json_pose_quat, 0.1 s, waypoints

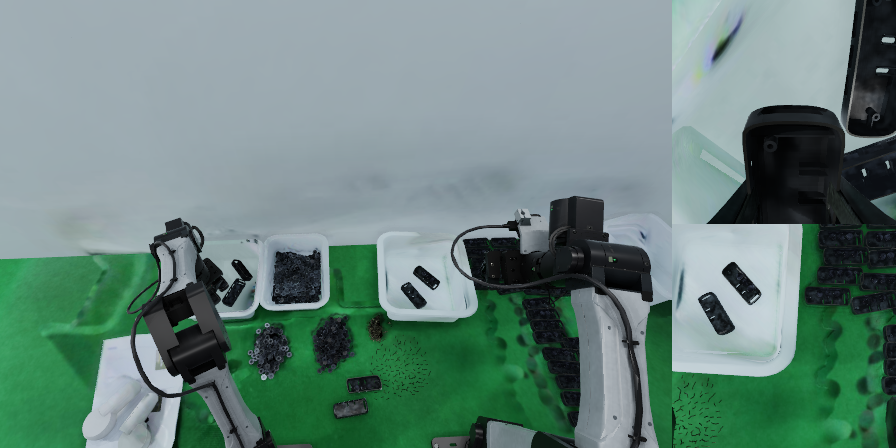R 274 -273 306, 49 1 -87, -1 -100 -1, 98. L 381 408 64, 4 4 -100, 73 -69 0, 32. Camera -55 77 884, 62 -2 -78, -4 -100 -1
{"right": {"position": [0.274, -0.273, 0.306], "rotation": [0.004, -0.967, 0.005, -0.254], "gripper": 0.098}, "left": {"position": [0.381, 0.408, 0.064], "rotation": [0.011, -0.918, -0.395, -0.026], "gripper": 0.032}}

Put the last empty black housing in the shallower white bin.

{"right": {"position": [0.274, -0.273, 0.307], "rotation": [0.005, -0.967, 0.006, -0.254]}, "left": {"position": [0.378, 0.407, 0.050], "rotation": [0.010, -0.914, -0.406, -0.008], "gripper": 0.000}}
